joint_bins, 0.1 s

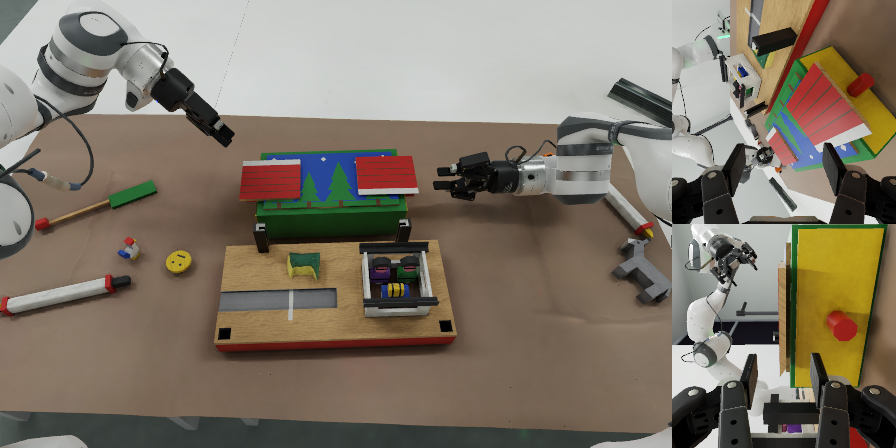R joints -31 51 29 -91 64 95 -44, 638 -219 100, -8 100 0, 0 0 -100, 44. L joints 14 39 -23 -70 -36 82 -134, 631 231 209, -37 -74 -56, 55 31 -78, 71. Camera -2 -10 827, 57 2 -82, 4 -100 0

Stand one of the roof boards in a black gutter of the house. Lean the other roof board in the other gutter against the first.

128 128 128 128 128 128 128 129 134 130 128 123 119 127 125 204
